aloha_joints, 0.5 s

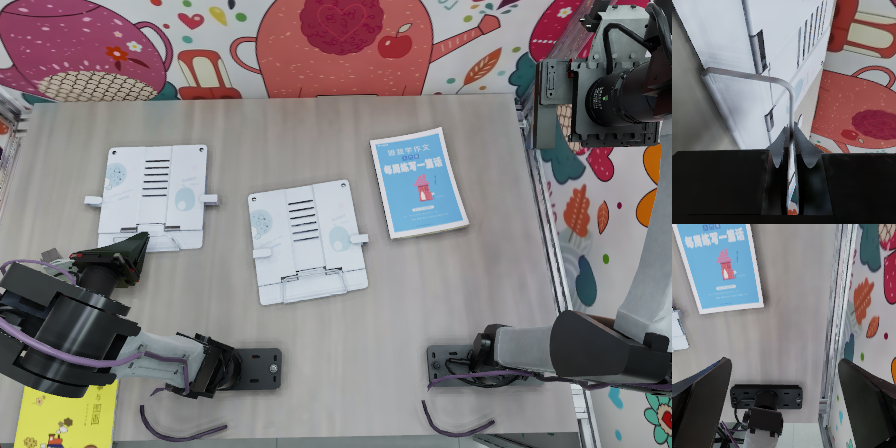R joints -12 85 110 -87 -6 -11, 276 -278 319, 48 1 -88, 1 -100 0, 87. L joints 69 98 26 16 61 -40, 238 401 47, 91 -6 -40, 40 1 91, 3. Camera -23 28 810, 35 0 -94, -2 -100 -1
[1.197, 1.703, 0.459, 0.274, 1.057, -0.701, 0.03, -0.207, 1.490, 1.928, -1.516, -0.102, -0.191, 1.00]

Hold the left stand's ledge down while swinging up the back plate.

[1.197, 1.694, 0.463, 0.266, 1.054, -0.696, 0.30, -0.207, 1.490, 1.928, -1.516, -0.102, -0.191, 1.00]
